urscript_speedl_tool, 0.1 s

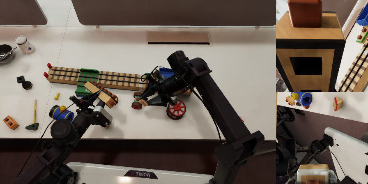R 22 636 273, -80 56 -23, 60 73 -31, 31. L -136 620 285, 50 3 87, 50 81 -32, 31. Camera 878, 0 90 44, 100 0 0

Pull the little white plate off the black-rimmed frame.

speedl(in_tool([0.009, 0.075, 0.076, -0.55, 0.14, -0.21]), a=5) # right
rq_move(255) # right
speedl(in_tool([-0.085, -0.074, 0.033, 0.23, -0.29, -0.01]), a=5) # left
rq_move(255) # left
